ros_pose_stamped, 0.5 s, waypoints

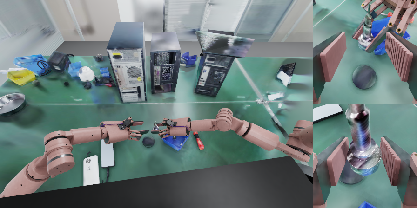R 405 -57 125, 35 75 -57, 91 -42 0, 36. L 376 2 202, 35 -74 -57, -91 -42 -1, 44. Base. Head -6 50. Camera 61 -8 756, 62 -10 -78, -13 -99 2
right_pose: {position: {x: 0.4050, y: -0.0574, z: 0.1249}, orientation: {x: -0.746, y: -0.476, z: -0.394, w: 0.248}}
right_gripper: {position: 0.0360}
left_pose: {position: {x: 0.3763, y: 0.0017, z: 0.2019}, orientation: {x: 0.746, y: -0.479, z: 0.392, w: 0.247}}
left_gripper: {position: 0.0444}
base: {forward: 0.0000, left: 0.0000, turn_left: 0.000}
head: {pan: -0.103, tilt: 0.873}

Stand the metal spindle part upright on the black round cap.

right_pose: {position: {x: 0.4056, y: -0.0578, z: 0.1238}, orientation: {x: -0.746, y: -0.477, z: -0.392, w: 0.248}}
right_gripper: {position: 0.0187}
left_pose: {position: {x: 0.3803, y: -0.0117, z: 0.1941}, orientation: {x: 0.741, y: -0.479, z: 0.399, w: 0.249}}
left_gripper: {position: 0.0363}
head: {pan: -0.103, tilt: 0.871}
